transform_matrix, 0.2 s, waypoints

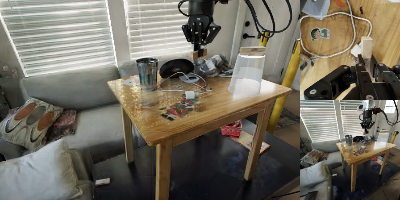R 508 115 167, 1 -3 -100, -100 -2 -1, 14. Camera 147 599 310, 71 -52 -48, -62 -78 -7
matrix: 0.016 -1.000 0.011 0.508 -1.000 -0.017 -0.027 0.115 0.027 -0.011 -1.000 0.167; gripper: 0.014

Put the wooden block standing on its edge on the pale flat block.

matrix: 0.026 -1.000 -0.003 0.476 -1.000 -0.026 -0.003 0.077 0.003 0.003 -1.000 0.183; gripper: 0.000
